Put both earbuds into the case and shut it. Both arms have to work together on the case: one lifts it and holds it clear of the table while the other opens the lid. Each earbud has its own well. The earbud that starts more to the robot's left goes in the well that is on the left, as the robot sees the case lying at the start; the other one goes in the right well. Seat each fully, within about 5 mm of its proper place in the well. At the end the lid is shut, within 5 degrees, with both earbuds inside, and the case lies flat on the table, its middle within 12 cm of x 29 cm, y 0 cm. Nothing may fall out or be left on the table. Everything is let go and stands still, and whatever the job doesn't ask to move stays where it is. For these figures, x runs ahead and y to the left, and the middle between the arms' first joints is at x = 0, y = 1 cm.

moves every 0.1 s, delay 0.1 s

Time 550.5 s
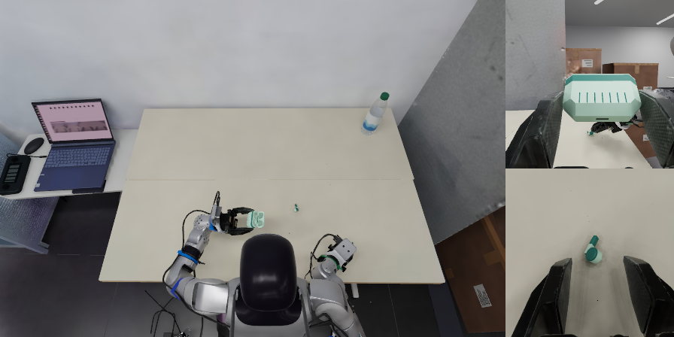C559 R578754321564554555565500424037e564727251 L497710331591460493492500400053e440726290

hold
hold
hold
hold
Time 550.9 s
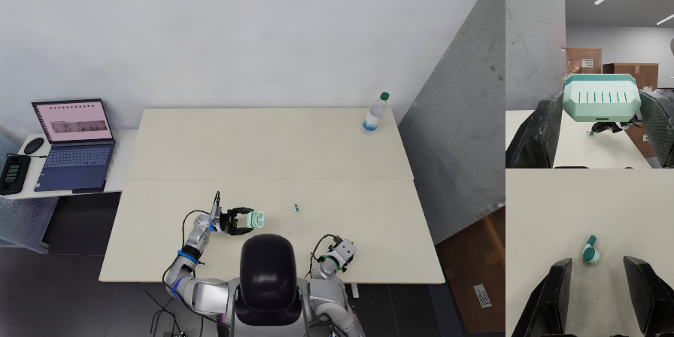C559 R578754321564554555565500424037e563728251 L497710331591460493492499400053e440726290

R500502502500501500500
R499504503500503500500
R501508506499503500500
R504509506499503500500
R504508504
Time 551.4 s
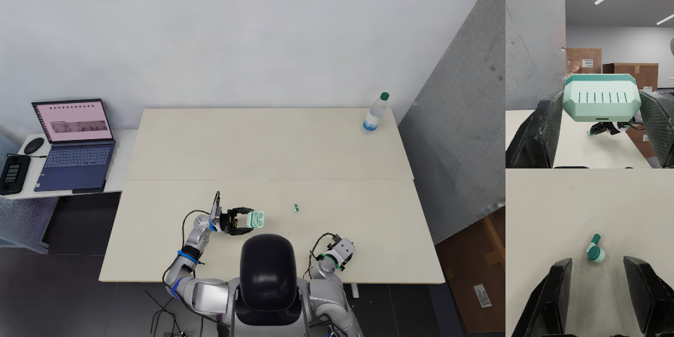C559 R578756323565554553563500423037e563729253 L497710331591460493492499400053e440726290

R505507503
R505506504
R506506504e495504503
R505505504e495504502
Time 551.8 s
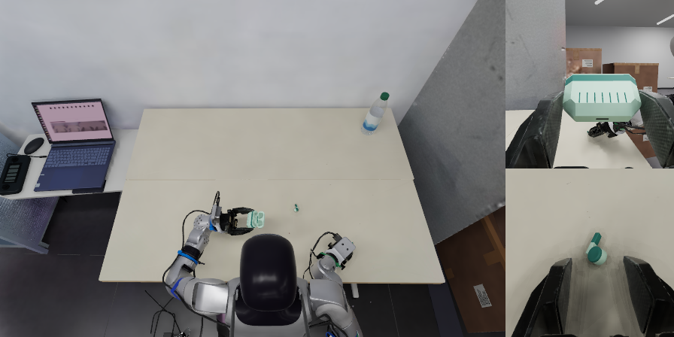C559 R580758324565555552563500422037e562730254 L497710331591460493492499400053e440726290

R505504504
R506504504
R504503503
R502501502
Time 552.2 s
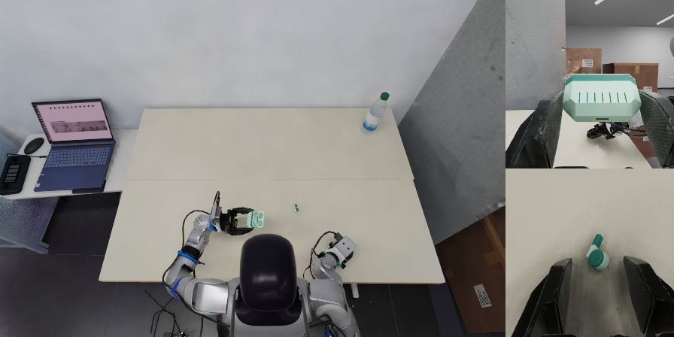C559 R581760324566555552563499422037e561731255 L497710331591460493492499400053e440726290

R501499501
hold
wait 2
R501499501500501500471
R501499501500501500471
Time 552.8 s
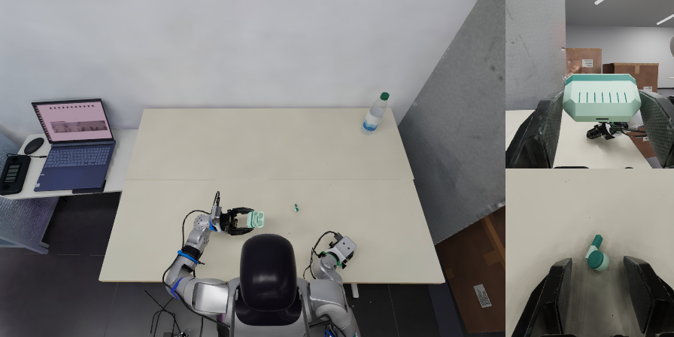C559 R581760325566554552563499422024e561731255 L497710331591460493492499400053e440726290

R500500500500500500485
R500501499500500500492
R500501499500500500492
R500500500500500500492
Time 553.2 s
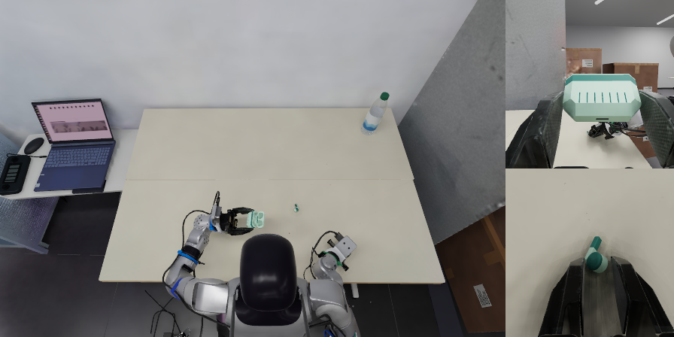C559 R581760325566554552562499422017e561731255 L497710331591460493492499400053e440726290

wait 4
R500495500 L505502500
R500490500500499500490 L511505499500502500490
R499482500499495501490 L523510499501504501490
R500477500497491502490 L532516499501506501490
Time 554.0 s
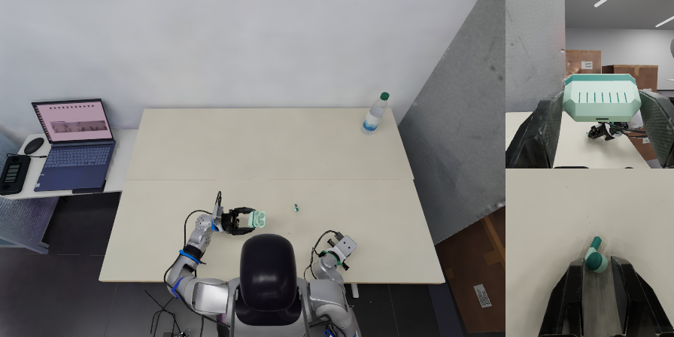C559 R581756325564555554565498424017e564728254 L502711331590458490489500401053e444727292

R499478500496487503490 L538519498500506502490
R498482500495484503490 L539521498500506502490
R498488500497487503490 L531518497500505502490
R498489501497486503490 L531517498500506502490
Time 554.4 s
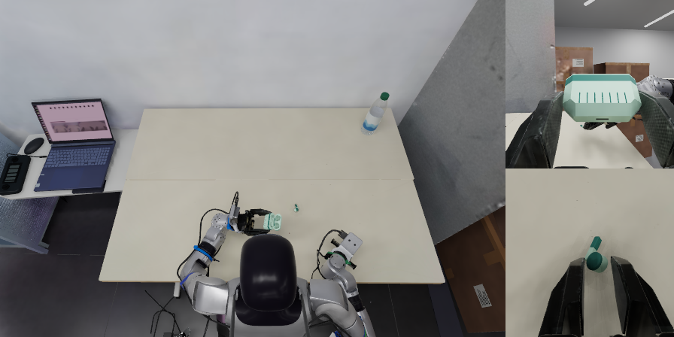C559 R582751324555559559576496435017e571723253 L513716331590458485484500401053e451730296

R498488501496485504490 L534518497500506502490
R500488501497487503490 L530516497500506502490
R499487501497486504490 L530518496501506502490
R499485501496483504490 L533518496501507502490
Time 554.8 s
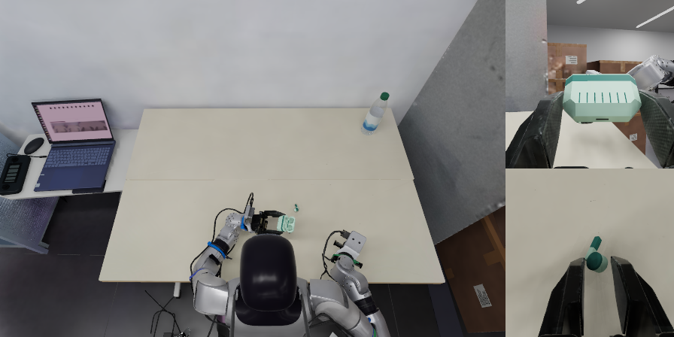C559 R581747324542563565586496448017e577714251 L522721332589459481478499402053e460731300

R500482501495480503490 L530516496501506502490
R499481502495480504490 L522514496500504502490
R501480502495480504490 L512509496501503502490
R502480502495480504490 L507505496
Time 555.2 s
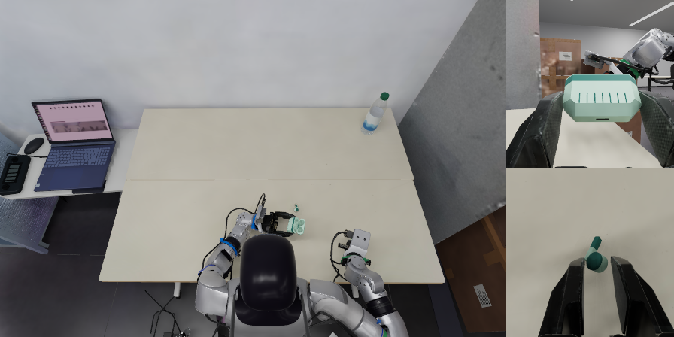C559 R580742324522570568596496473017e582702250 L531725331588459477474499403053e468731303

R500480502496480503490 L504502495
R499480502496480501490 L503501495
R497481502496481499490 L503500495
R495483501495481498490 L504500495e498497504
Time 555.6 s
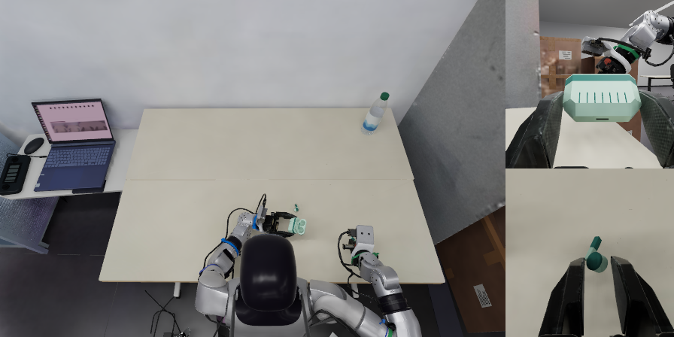C559 R578737324501576565600499499017e584694251 L531725331589460477474499403053e469731303

R494483501495481497490 L503500496e498496505
R493483501495480497490 L501499499
R494483501495481497490
R493483501495481497490
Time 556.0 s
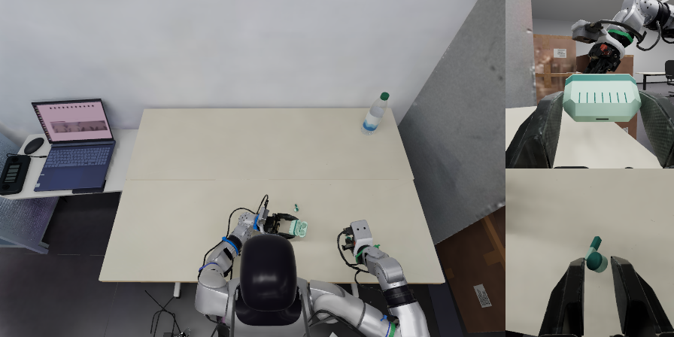C559 R573732323486581557596498527017e586688255 L531726330588461474472500404053e468730304

R494483501495481497490
R494483502495481497490
R494483502495482497490
R494483502496482497490
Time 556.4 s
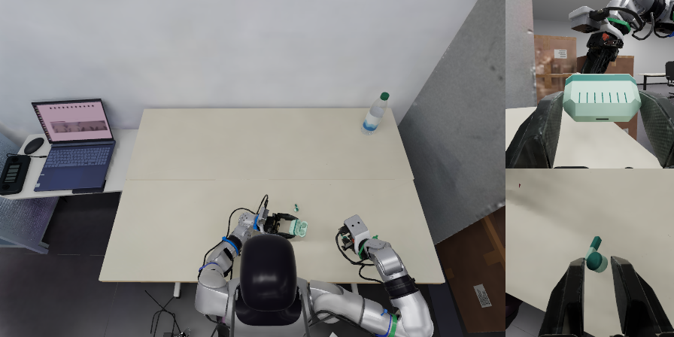C559 R568728322474587543584499554017e587683261 L531726330588460474472500404053e468730304

R492483502497481497490
R490482504497481496490
R485483505498481495490
R483484504499481495490
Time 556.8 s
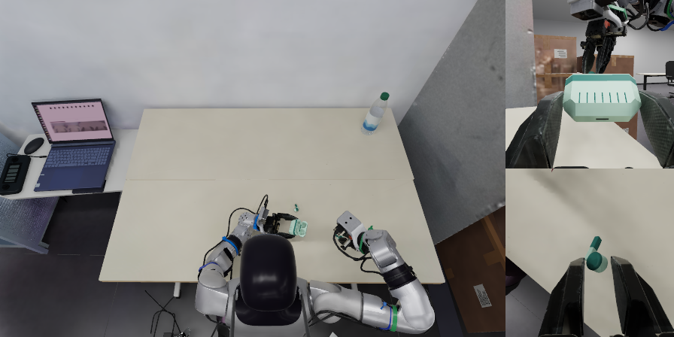C559 R564724322469590531570500572017e587680266 L531726330588461474472500404053e468730304

R481485503500481495490
R479485504501481494490
R477485505501480494490
R478485504500481494490
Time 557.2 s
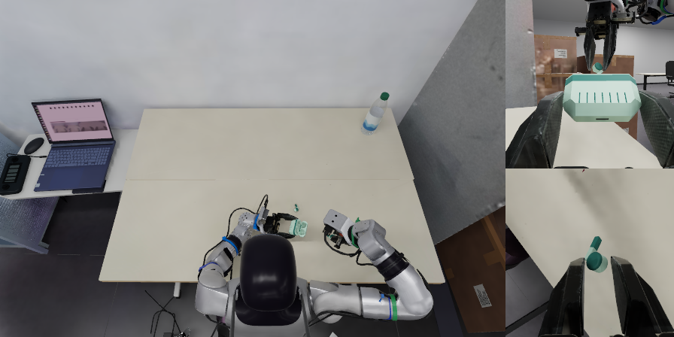C559 R554721321470594518546498589017e586676274 L531726330588461474472500404053e468729305

R478485504500481495490 Le497497504
R478485504500481495490 Le497496504
R477485505501481496490
R477485505501482496490
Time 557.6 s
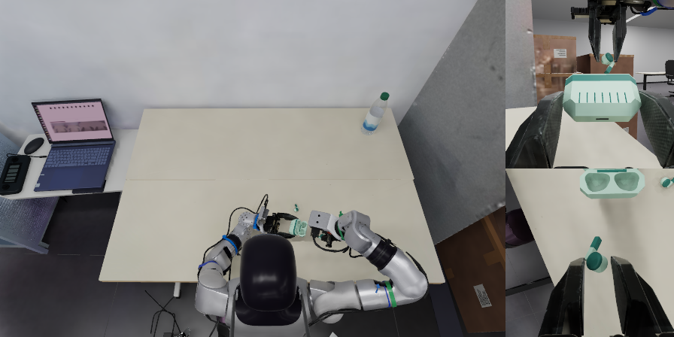C559 R547718320474596508524499597017e584672281 L531725330588461474472500404053e467729305

R485487506502489498490
R486491507502491499490
R487494508502492499490
R486494508502492499490
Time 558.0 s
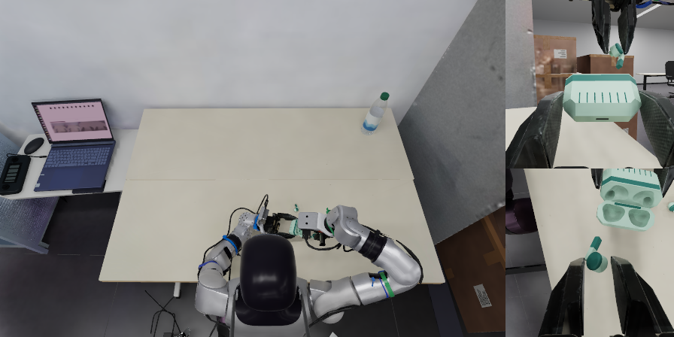C559 R542717320477597502508500600017e581669287 L532725330588460474472500404053e467729305

R490496509502496501490
R492498510502499502490
R493499510502500502490
R493500509
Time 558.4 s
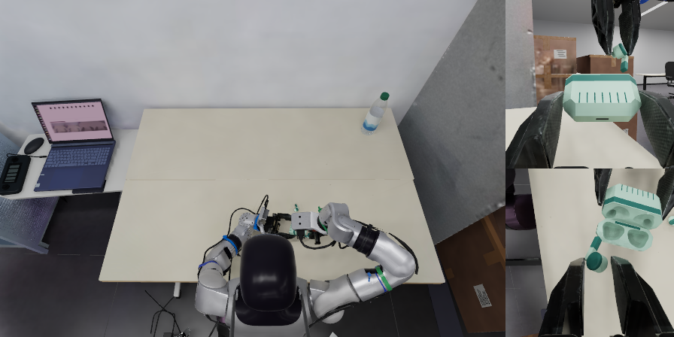C559 R539718322479598501502500600017e578668290 L532725330588460474472500404053e467729305

R494498508502501502490
R494498508502501502490
R495498508503501502490
R496497508503502503490
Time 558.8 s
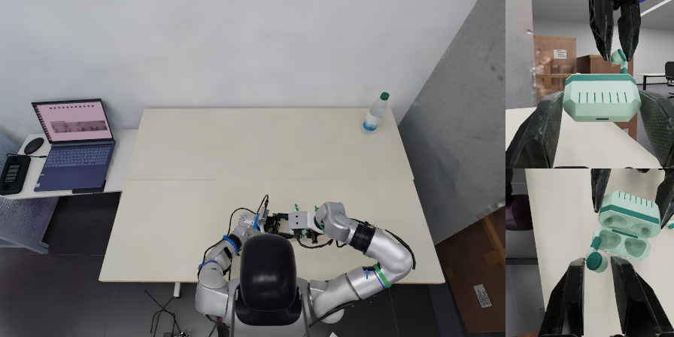C559 R538720323479598500501500600017e577668292 L532725330588460474472500404053e467729305

R497495507502502503490
R498495506502502502490
R498494506502502502490
R498495505502502502490
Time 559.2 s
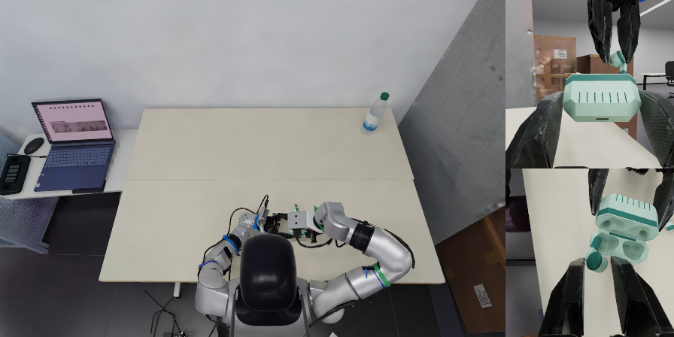C559 R537720323479598501501499600017e577668292 L532725330588460474472500404053e467729305

R498494505502502502490
R499495505
R499496504
R499498502
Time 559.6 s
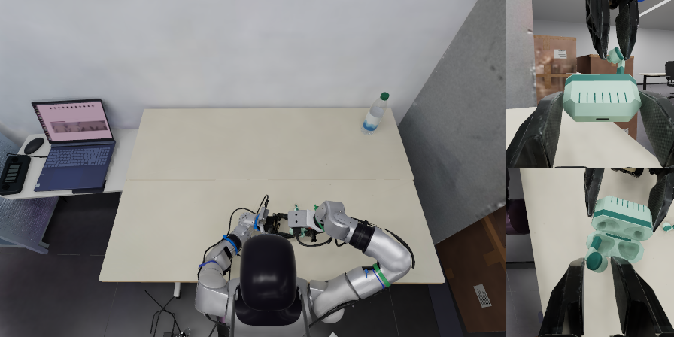C559 R537719324478597502503499600017e577668292 L532725330588460474472500404053e467729305

hold
hold
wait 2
R500501500501500502490
R500502500501500504490
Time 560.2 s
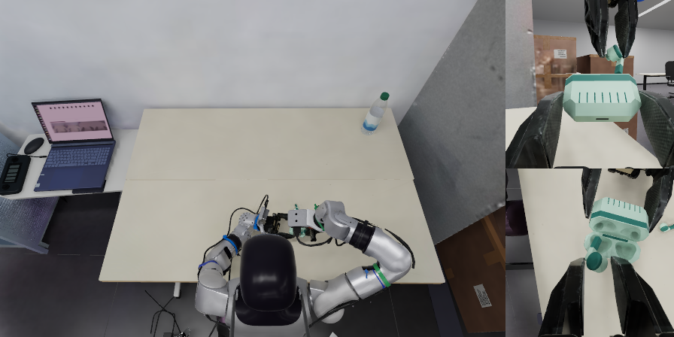C559 R537718324477597503503497600017e578668291 L532725330588460474472500404053e467729305

R500504499501499506490
R499506498502499508490
R497507499501499506490
R495507500501499504490
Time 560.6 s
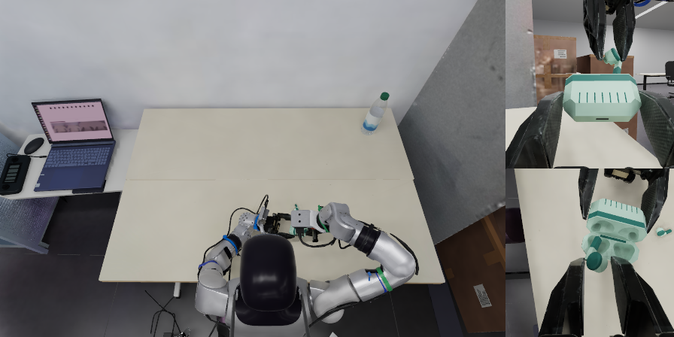C559 R537720325469595506504495600017e579669289 L532725330588460474472500404053e467729305

R494506501
R495506500
R495505498
R495505497
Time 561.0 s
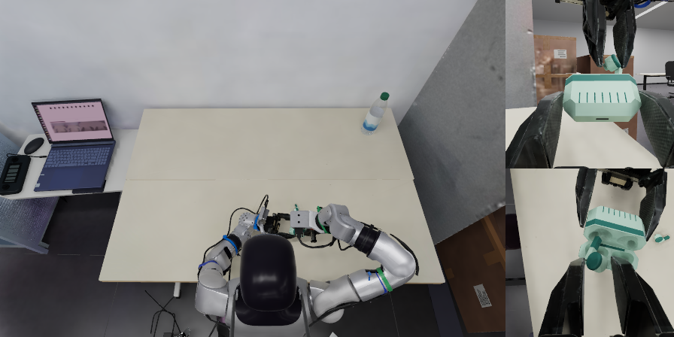C559 R535721325468594507504494600017e580670290 L532725330588460474472500404053e467729305

R496505498
R496505499
R496504500
R497503501
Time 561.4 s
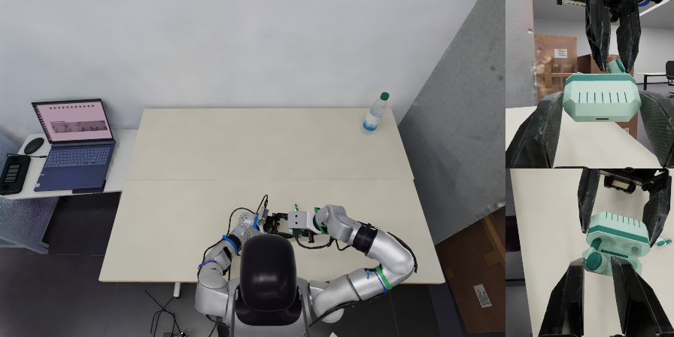C559 R534722325468594507503494600017e579670291 L531726330588461474472500404053e467729305

R498502500
R499502500
hold
hold
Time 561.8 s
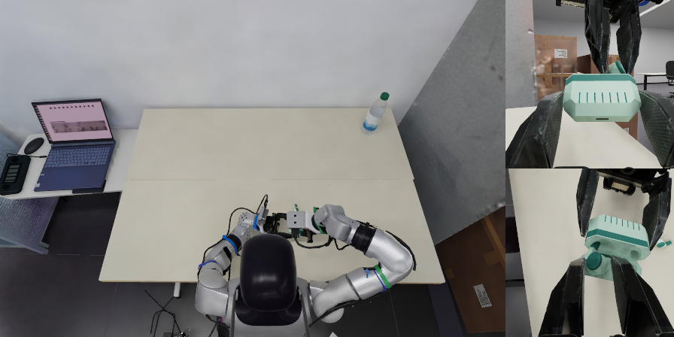C559 R533723326468594507503494600017e578669292 L531726330588461474472500404053e467729305

R499502500
R498503500
R497503501
R496504501
R497503501
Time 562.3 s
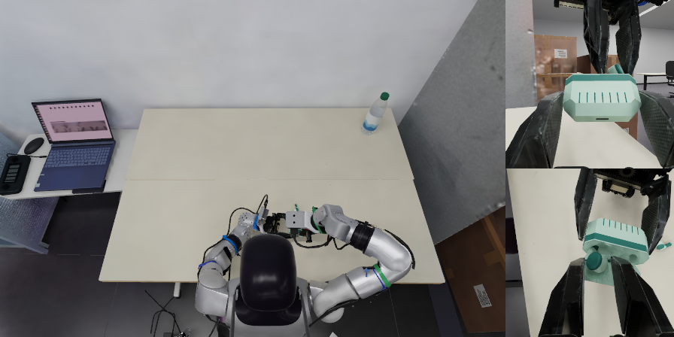C559 R532723326468594507503494600017e578670292 L531726330588461474472500404053e467729305

R498503501
R499501500499500500514
R499501500499500499507
hold
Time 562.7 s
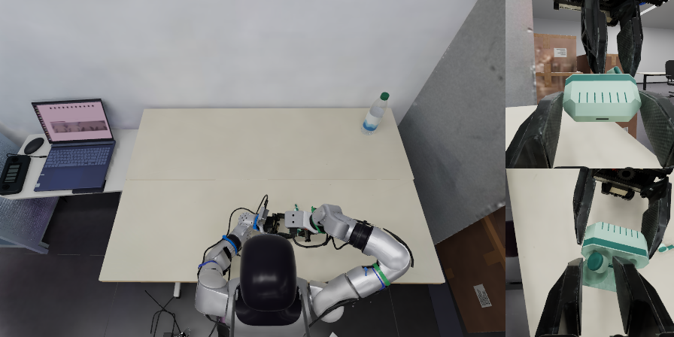C559 R532724326467594505504496600026e578670293 L531726330589461475472500404053e467729305

hold
hold
hold
hold
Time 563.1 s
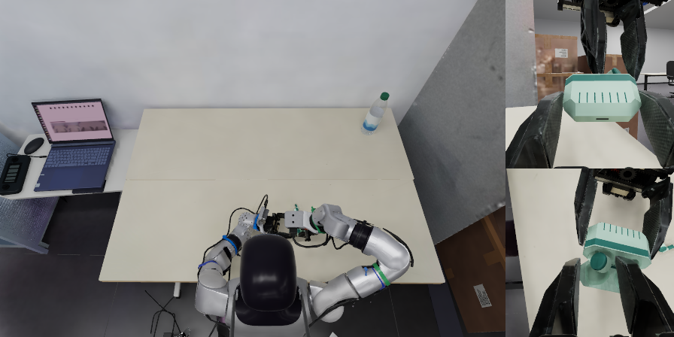C559 R532724326467594506504495600024e578670293 L531726330588461475472500404053e467729305

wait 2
R501498500
R503495499
R509489498
R513483497
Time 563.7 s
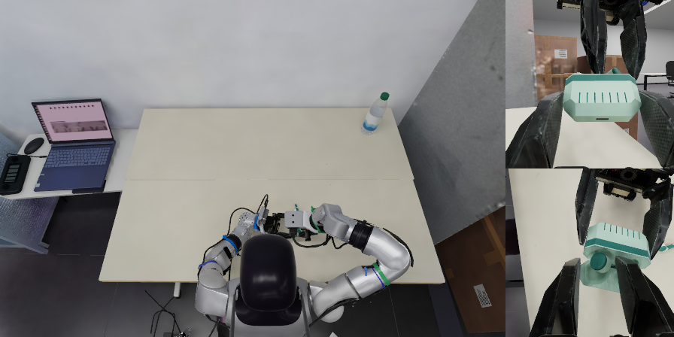C559 R532722325468595505503496600024e578670292 L531725330588460474472500404053e467729305

R514483497500500500513 L492501500500500502490
R512485498500500500513 L483501500501500504490
R507492499500500500507 L476501500501500505490
R503496500 L476501498500501505490
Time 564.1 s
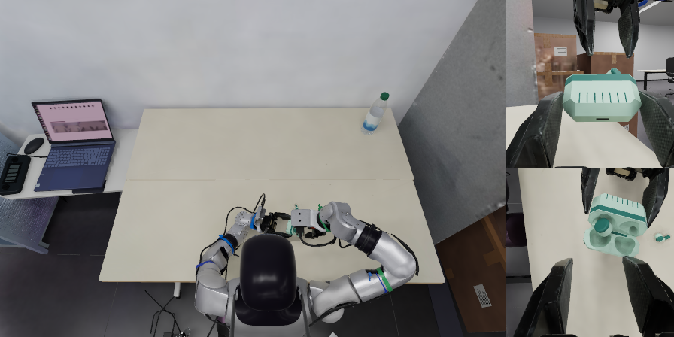C559 R537717325468595505503496600036e580670289 L527725330590464473472501404053e462728305

L479500499500501505490
L482499499500500504490e480492500
L485500500500500503490
L491500499
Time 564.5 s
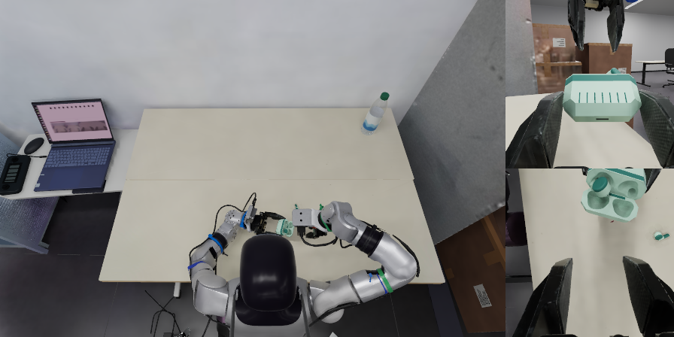C559 R537717324468595505503496600036e580670289 L519726330591470473472500404053e455726305

L493500500
L491500501500500502490
L490501501
L490501501500499502490
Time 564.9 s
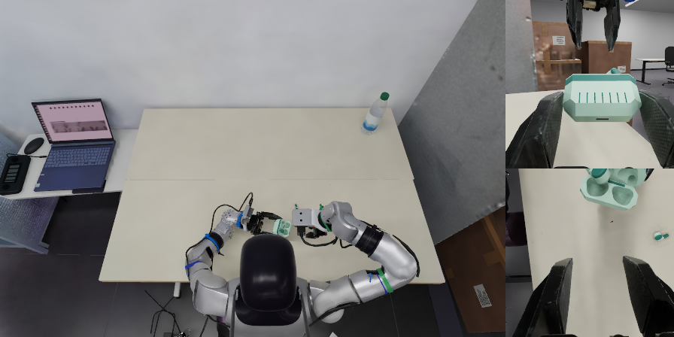C559 R537717325468595505503496600036e580670289 L517725330592471473471500404053e453725305

L491500501500499502490
L491501502
L494501502
L496501502
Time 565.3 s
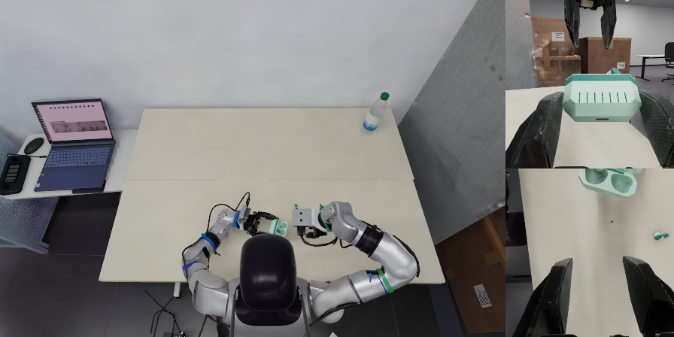C559 R537717325468595505503496600036e580670288 L515725330592473472471500404053e451724304

L497501502
L497501502
L497501502
L497501502
L498501501
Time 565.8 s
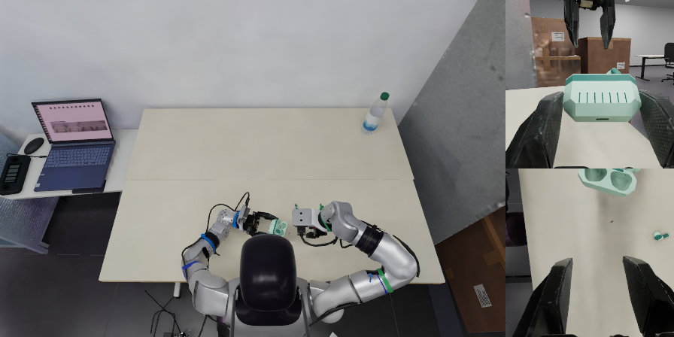C559 R537717325468595505503496600036e580670288 L515725330592473473472500404053e451724304

hold
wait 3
R502500502501502500500e501500499
R507499506503505500500e503501495
R515498513507510501500e505502490
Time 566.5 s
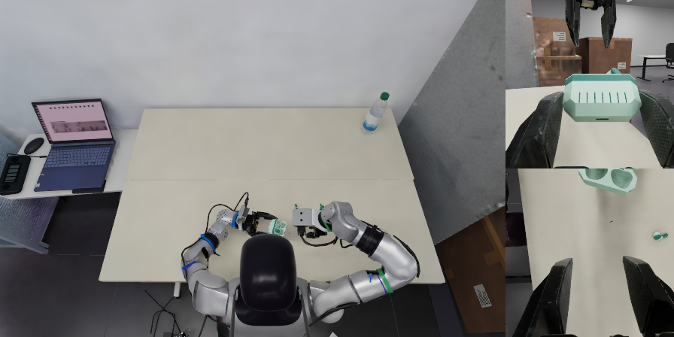C559 R537717325468594507505494600036e581670287 L514726330592473473472500404053e450724304

R524498519510516502500e508504485
R532498524513522502500e510507481
R540499526514526503500e511510479
R547499526516529504500e511514476
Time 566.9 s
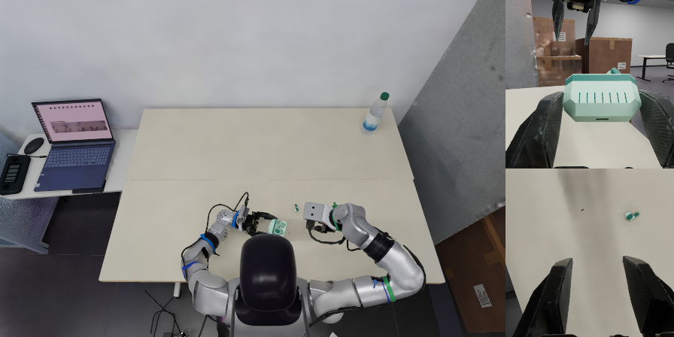C559 R550715334469589533534478591036e585674279 L514726330592473473472500404053e450724304

R553501525516531505500e512520475
R554506521516532507500e511527476
R554516515513533509500e510535479
R552533508508533511500e507540482
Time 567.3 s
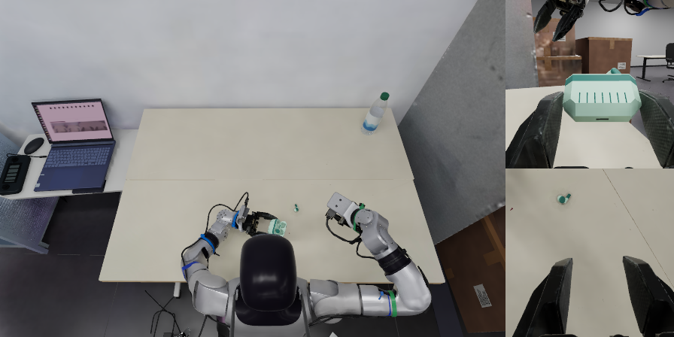C559 R567714342477576561565466568036e588682272 L514726330592473473472500404053e450724304

R543540506506531511500e503542487
R531545506505528512500e499546492
R515549506503524512500e495547499
R499554507500519513500e491548505
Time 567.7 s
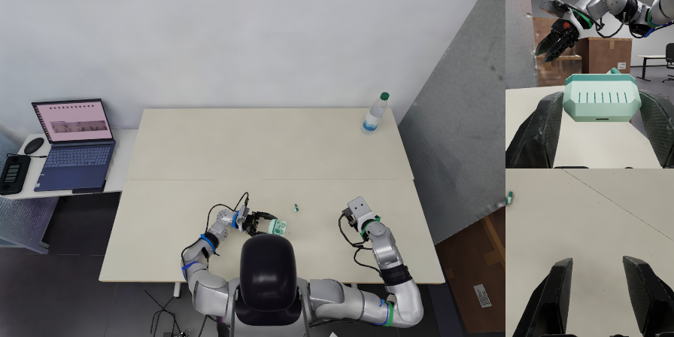C559 R579728345490566574590475535036e588699269 L514726330592473473472500404053e450724304

R483553509498514512500e487545512
R468550511497509511500e484542517
R457544512496505509500e481538520
R448537511496501507500e479533522
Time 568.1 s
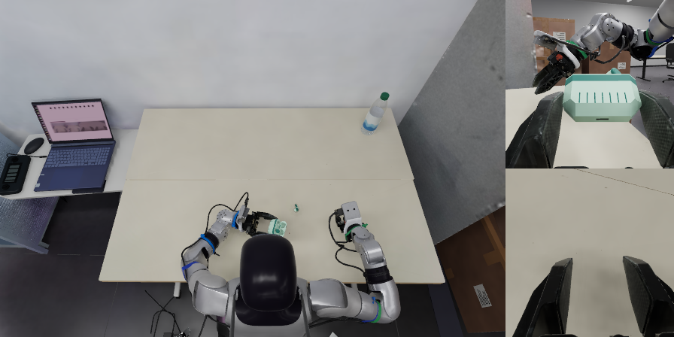C559 R567746351489565575598494520036e581717274 L514726330592473473472500404053e450724304

R443529510497498505500e478528522
R443520508498495503500e478522521
R446513506499494502500e480517519
R454508503500494501500e483513516
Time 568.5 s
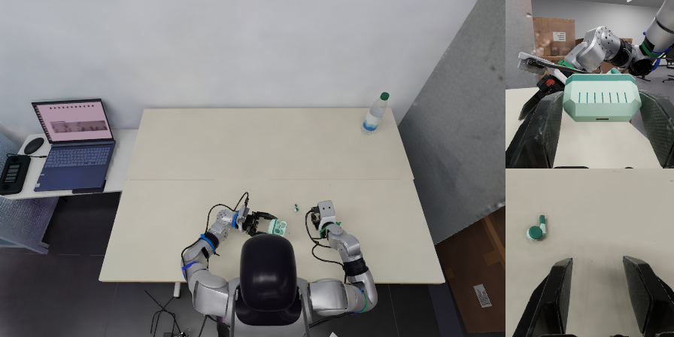C559 R548753355482566573597501523036e573726281 L514726330592473473472500404053e450724304

R464504501500495500500e487508511
R476501500501496499500e492504507
R487499499501497499500e497501504
R493498498501497500500
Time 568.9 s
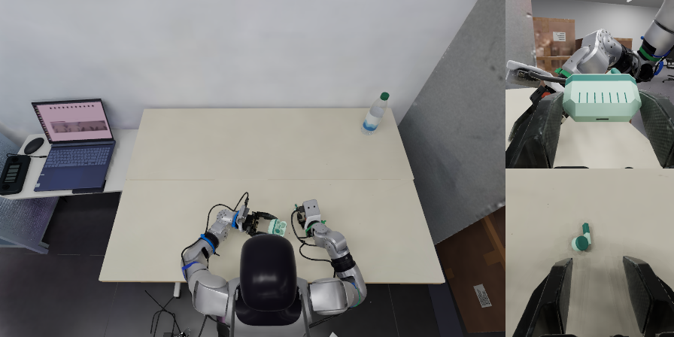C559 R541755355480566572597501526036e570728284 L514726330592473473472500404053e450724304

R496496499
R496496499
R496496499
R496496499
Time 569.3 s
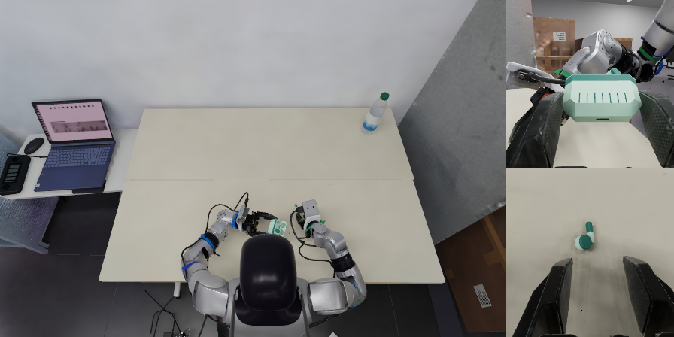C559 R541755356480566572597501526036e570728284 L514726330592473473472500404053e450724304

R496497499
R498498499
hold
hold
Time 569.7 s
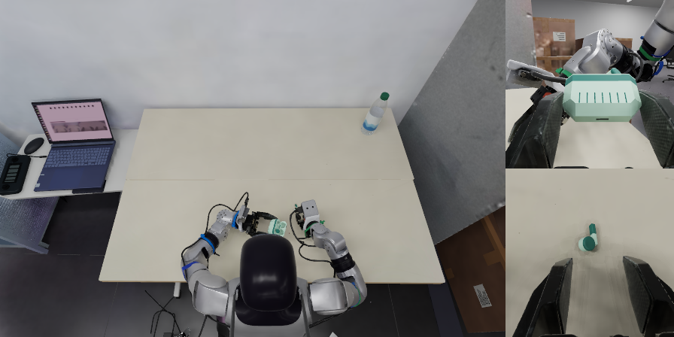C559 R540754355479565573596501527036e570728284 L514726330592473473472500404053e450724304

hold
hold
R497501502
R494502504500501500500
R492506508500502500500
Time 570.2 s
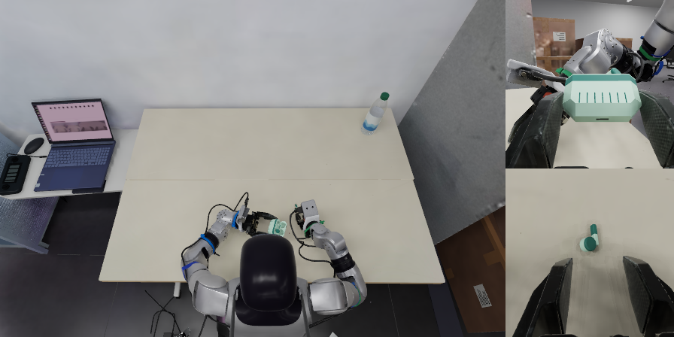C559 R539754356478565573596501528036e570728285 L514726330592473473472500404053e450724304

R492509509
R494508508
R497507507
R498507506
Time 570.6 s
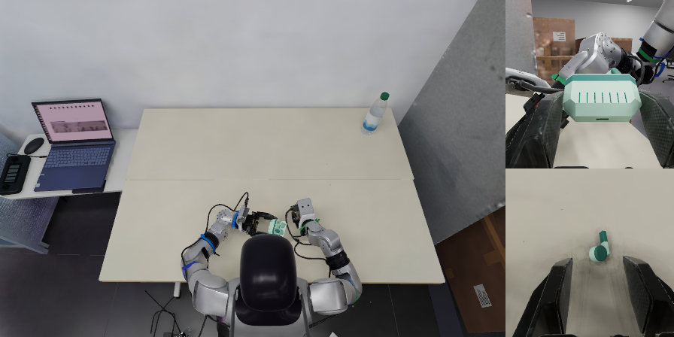C559 R537757358480566573597501526036e567729287 L514726330592473473472500404053e450724304

R498506507
R497506507
R497504505
R497504504
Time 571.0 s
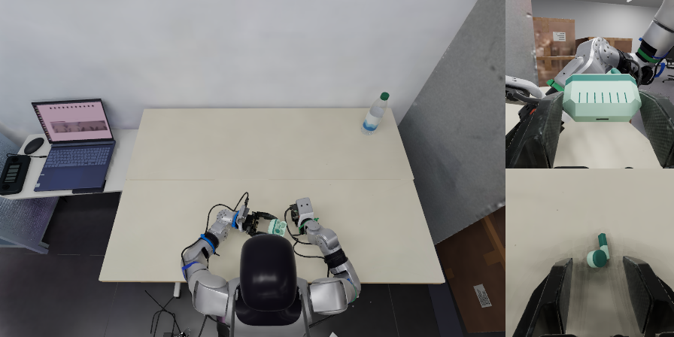C559 R537759360480566573597500526036e567729288 L514726330592473473472500404053e450724304

R497504505
R498503504
R498501503
R498499502
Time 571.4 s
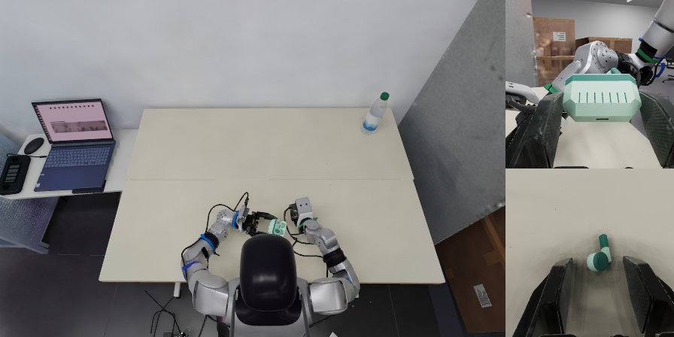C559 R537760361480566573597500526036e566730288 L514726330592473473472500404053e450724304

R498499501
R498499501
R498499501
hold
hold
